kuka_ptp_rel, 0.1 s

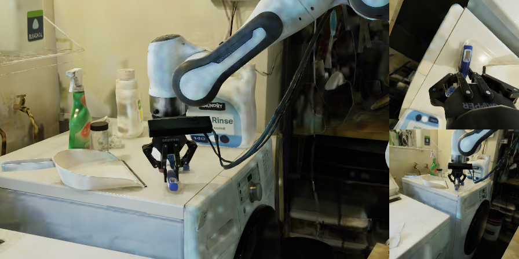R joints -8 6 22 -121 -10 129 67, 554 121 21, 3 -10 -99, 72 69 -4, 24. Camera -143 1082 444, 53 -81 -25, -84 -55 0

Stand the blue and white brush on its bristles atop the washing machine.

PTP_REL {A1 -0.75, A2 -2.73, A3 -1.11, A4 -2.45, A5 5.83, A6 2.49, A7 -5.84}
GRIP(0.0)
